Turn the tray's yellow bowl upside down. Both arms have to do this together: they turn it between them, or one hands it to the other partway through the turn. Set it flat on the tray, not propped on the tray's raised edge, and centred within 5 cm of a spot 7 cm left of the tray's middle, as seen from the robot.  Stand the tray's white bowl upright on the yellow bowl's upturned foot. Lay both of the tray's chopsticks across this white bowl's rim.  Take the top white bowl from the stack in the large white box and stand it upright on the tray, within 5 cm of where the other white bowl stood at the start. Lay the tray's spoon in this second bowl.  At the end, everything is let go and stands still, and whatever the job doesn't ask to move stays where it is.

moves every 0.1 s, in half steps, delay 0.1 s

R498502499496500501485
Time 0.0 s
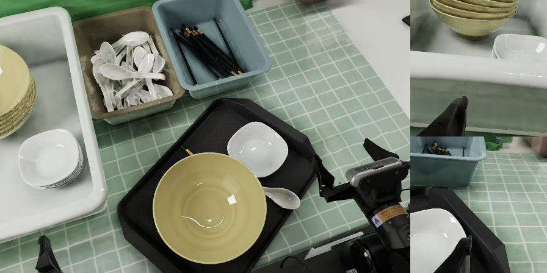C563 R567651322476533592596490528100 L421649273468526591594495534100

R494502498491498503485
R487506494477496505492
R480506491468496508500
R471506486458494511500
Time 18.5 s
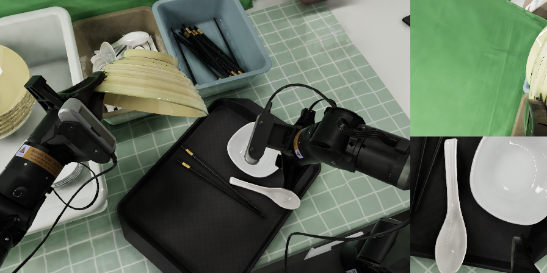C563 R540656321496597525529477593031 L461603327536505593537591481005

R475550473455496502500 L450484467524482542496
R480536479465498503500 L454486468521482539496
R484524484476498503500 L459488472518484535496
R489514488482498503500 L466492476513488530496
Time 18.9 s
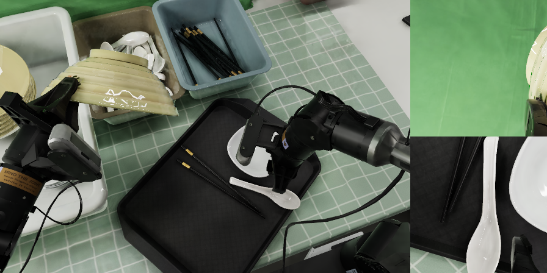C563 R537663318494600507528495596031 L454599321527498596519598496005

R492510493489498501500 L479500487508492521496
R496506494492500499500 L484504491504494518496
R497504495 L486504491505494516496
R497504495 L487502489505494516496
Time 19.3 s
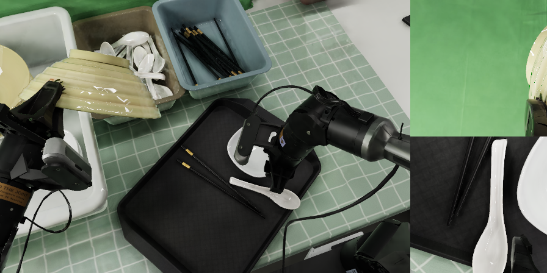C563 R536664318494600505528497596031 L451597319523496597510599502005

R497504495 L484502491505492516496
R497504495 L486502491505494516496
L486504491505494516496
L488504492505494516496
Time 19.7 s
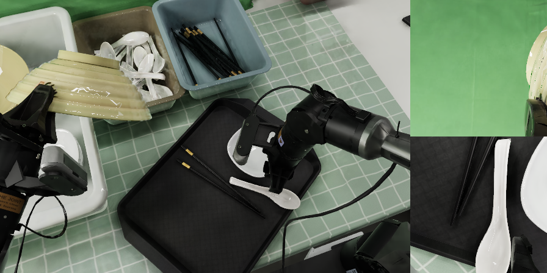C563 R536664317494600503529499596031 L448596317520494598504600505005

L493504496504496514496
L496504499501498509496
L499504502500500506496
L499506502
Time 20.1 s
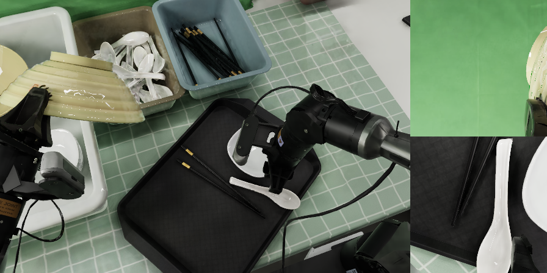C563 R536664317494600502528499596031 L447596316519493598501600507005

L499506502500500506496
L501506503500500506496
L501504503
L502504501
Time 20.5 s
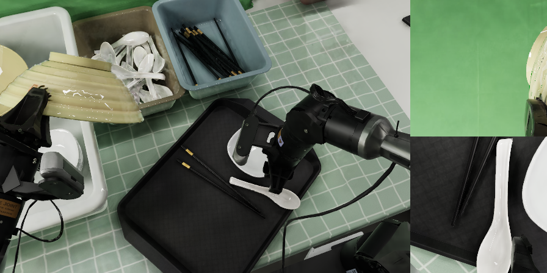C563 R536664317494600502528499596031 L447597316518494598500600507005

L502504501
hold
hold
hold
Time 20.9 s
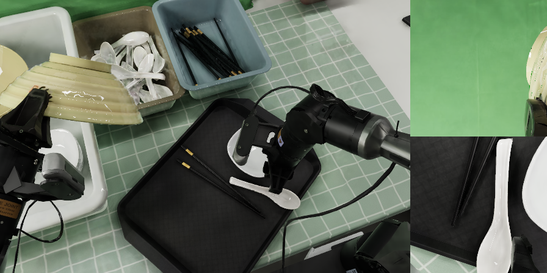C563 R536664317494600502528499596031 L447597316518494598498600506005

hold
R499506497503500499492
R497512495506500496492
R494526485512500489500
R494542479518500483500
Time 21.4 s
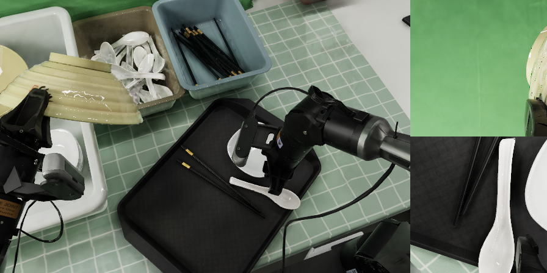C563 R535665315496600503528498596023 L447597316519494598498600507005

R494558481523500482500
R494562485523500482500
R494552492519500487500
R494544498515500492500
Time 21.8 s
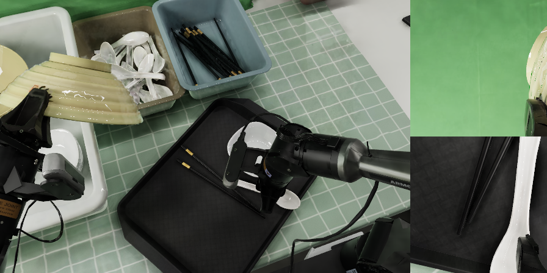C563 R535674312508599514526485595023 L447597316519494598498600507005

R495538503511500497500
R497536503509500499500
R497530501506498500500
R497526501
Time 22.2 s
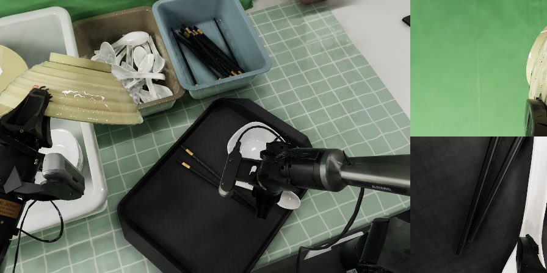C563 R534679312510598518527480594023 L447597316519494598498600507005

R497518501
R499516502
R499518502
R501520503
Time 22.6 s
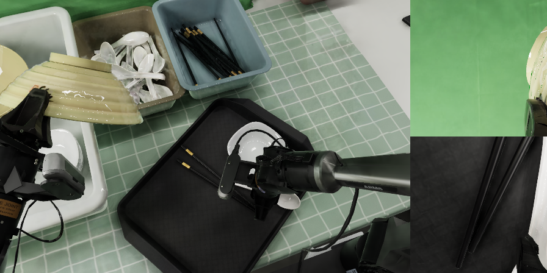C563 R534682313510598518526480594023 L447597316519494598498600507005

R501520503
R501512503
R501508503
R501504503
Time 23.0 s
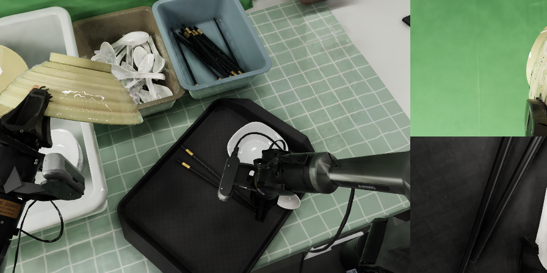C563 R534684313510598519525479595023 L447597316519494598498600507005

R502504501
R502504501
R502504501
hold
hold
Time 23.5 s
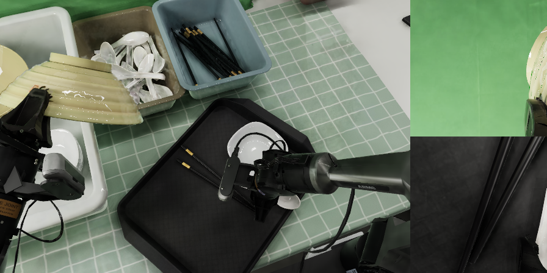C563 R534684313509598519525479594023 L447597316519494598498600507004

hold
R500502500501500498476
R500500500501500498476
R500500500501500498482
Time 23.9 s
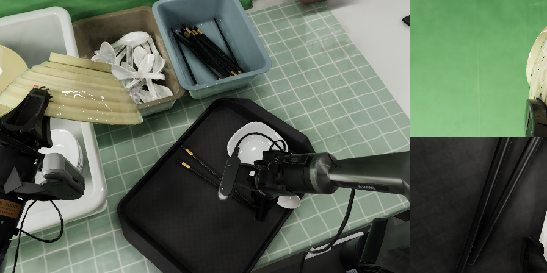C563 R534684313509598520526479594018 L447597316519494598498600507004

R501500498501500498482
R500500500500500500482
hold
hold
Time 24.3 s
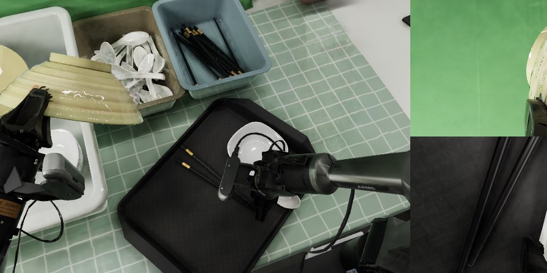C563 R534684313510598520526478594018 L447597316519494598498600507004

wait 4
R501488498
R501474498
R502444501
R503414503
R525406508499508502490
R548412514500512500490
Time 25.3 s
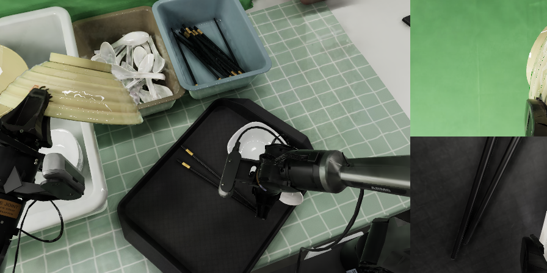C563 R535675313509598520526478594018 L447597316519494598498600507004

R571442520500518500490
R582466521500518500490
R584482521499520502490
R589490519499520502490
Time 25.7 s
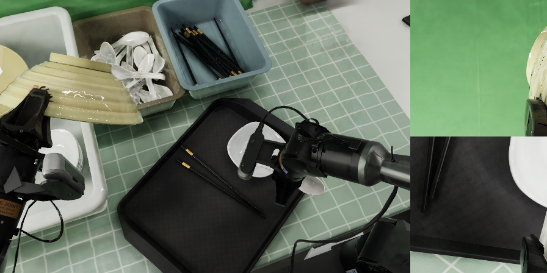C563 R545668317512597519534478591018 L447597316519494598498600507004

R588492521499520502490
R588492521499518502490
R559492513501512503490
R557494513501512503490
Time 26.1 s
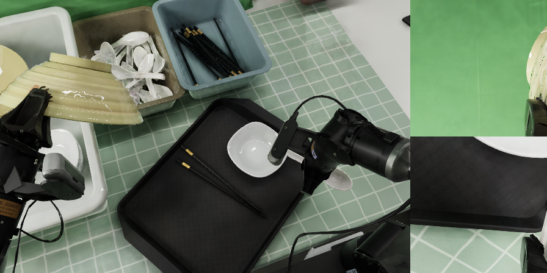C563 R561668321514598516545479587018 L447597316519494598498600507004

R566494516501514503490
R582494521501518503490
R556494514504512501490
R555496518504512501490
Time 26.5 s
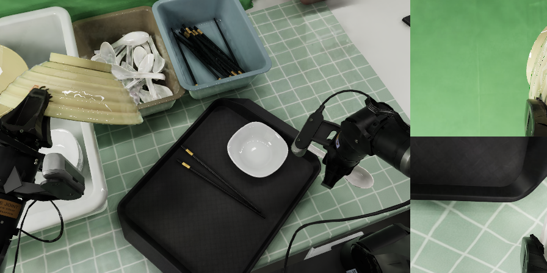C563 R573668322516598513553480583018 L447597316519494598498600507004

R562496523505514504490
R575498527505516504490
R572518526504514501490
R561534525504512501490
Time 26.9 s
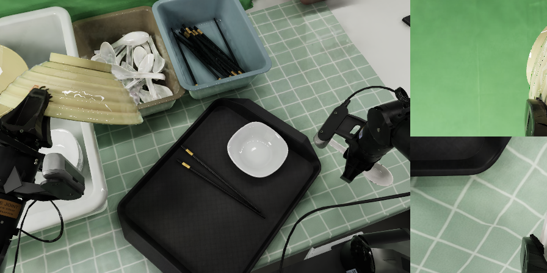C563 R584669325516598512561481577018 L447597316519494598498600507005

R544534521504510501490
R525538515504506501490
R511540510
R506540506
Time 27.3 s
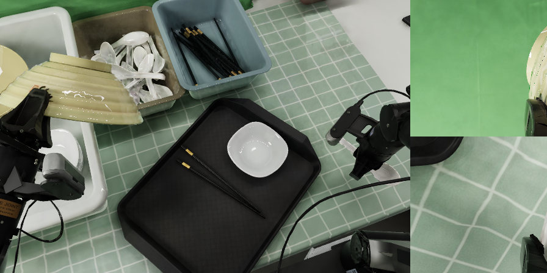C563 R589676327516598511564481575018 L447597316519494598498600507005

R506534506
R506526506
R506518506
R504514506
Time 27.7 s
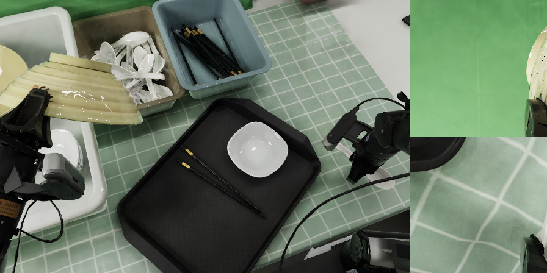C563 R589681327516598512563481575018 L447597316519494598498600507005

R505514504
R503516503
R503516503
R503512503
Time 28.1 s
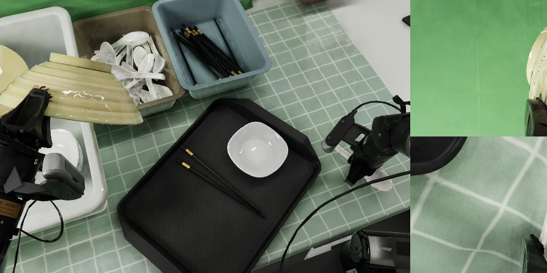C563 R589684327516598512563481575018 L447597316519494598498600507005

R503506503
R503500503
R503498503
R503498503
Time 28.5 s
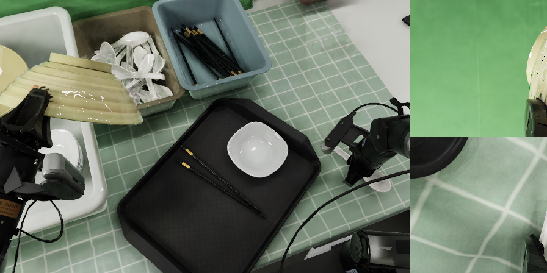C563 R589685327516598512563480575018 L447597316519494598498600507005

R503498503
hold
hold
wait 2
R500500500500500500536
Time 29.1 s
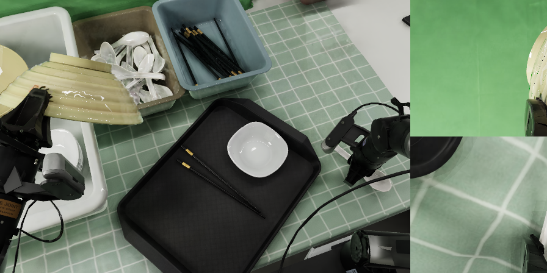C563 R590685327516598513564480574018 L447597316519494598498600507005

R500500500500500500536
R500500500500500500528
R500500500500500500508
hold
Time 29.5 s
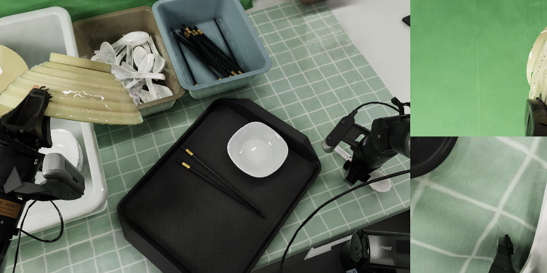C563 R590684328516598513564479574051 L447597316519494598498600507005

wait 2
R499488497
R499474497
R490444499
R482418503501500503500
R456422504503498505500
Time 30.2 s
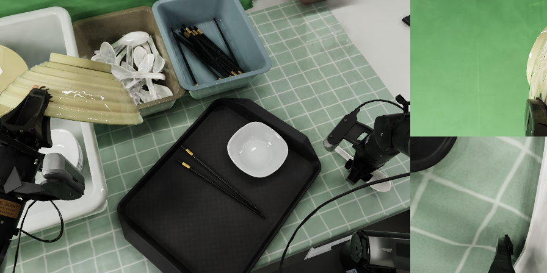C563 R589678328517598513565479573052 L447597316519494598498600507005

R436436502501496509500
R437456498499498508500
R430472500501500509500
R422482501501500509500
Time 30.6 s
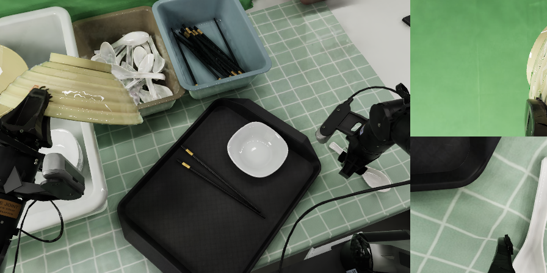C563 R580671327513598512563482575052 L447597316519494598498600507005

R411486502503500511500
R432488503501502509500
R432490501501502509500
R424494500499500510500
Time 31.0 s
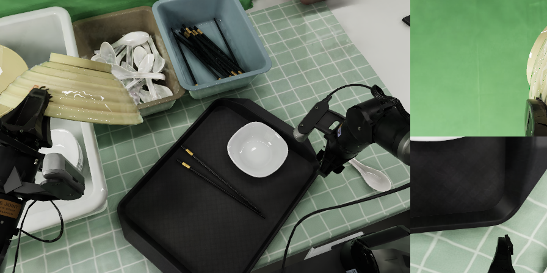C563 R568670327508599514564484575052 L447597316519494598498600507005

R411494500499498510500
R430494502499500508500
R430494502499500508500
R424494500499500510500
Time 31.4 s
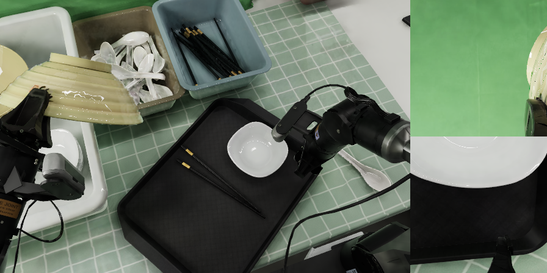C563 R557670327505599514563487576052 L447597316519494598498600507005

R410494499501500511500
R428494501501500509500
R425494505501500511500
R418494506503500511500
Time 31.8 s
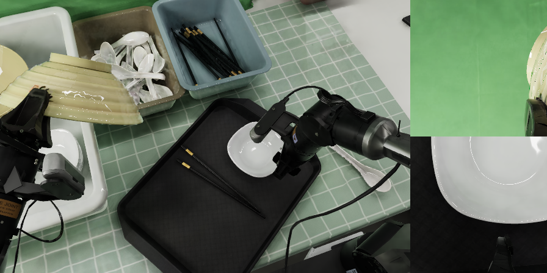C563 R545670326501599513563489577052 L447597316519494598498600507005

R403494506502498513500
R424494506503500511500
R423494504503500511500
R417492504503500511500
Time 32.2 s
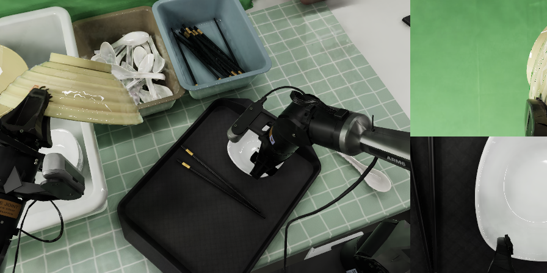C563 R534670326497599513563492577052 L447597316519494598498600507005

R405492502502498513500
R423492504503498511500
R431494505501498511500
R437494505501500511500
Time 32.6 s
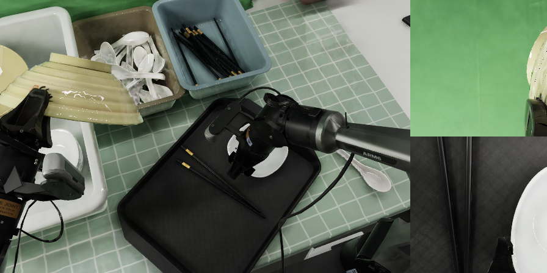C563 R523670326493599513562494578052 L447597316519494598498600507005

R440494503501500511500
R444492503501500509500
R453492503502498507500
R459492503502498507500
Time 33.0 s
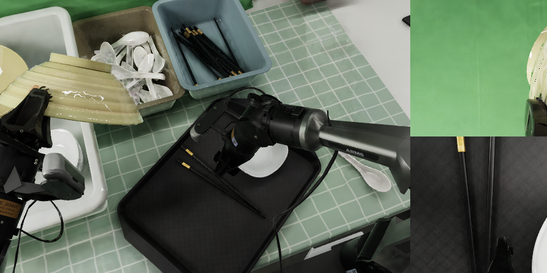C563 R515670326490599513562496578052 L447597316519494598498600507005

R465494503502500507500
R467494504502500507500
R467494504502500507500
R467492504502498507500
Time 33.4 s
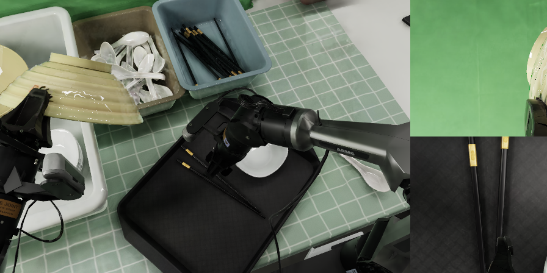C563 R511671326489598513562497578052 L447597316519494598498600507005

R470492503502498507500
R476492503
R482492503
R484492503
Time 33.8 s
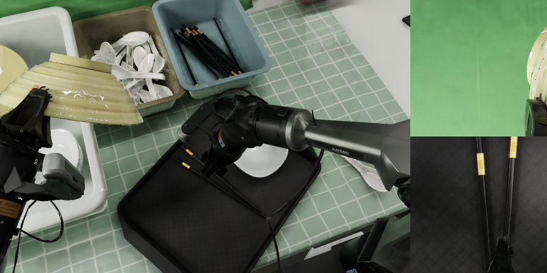C563 R510671325487598513562497579052 L447597316519494598498600507005

R486492504
R488494504
R493496502
R496498501
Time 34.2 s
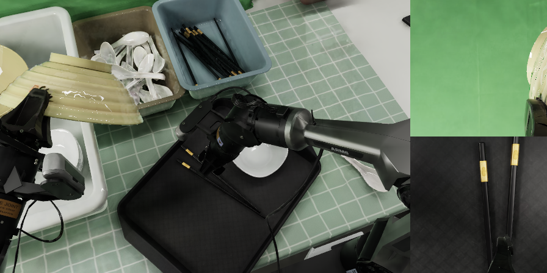C563 R508670326486598514562498579052 L447597316519494598498600507005

hold
hold
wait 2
R498514493
R494528485
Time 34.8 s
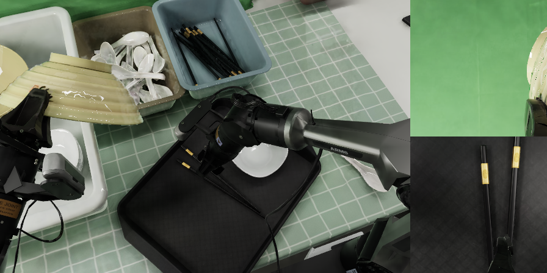C563 R507670326485598514562498579052 L447597316519494598498600507005

R494546481
R496556480
R499554483
R500544487
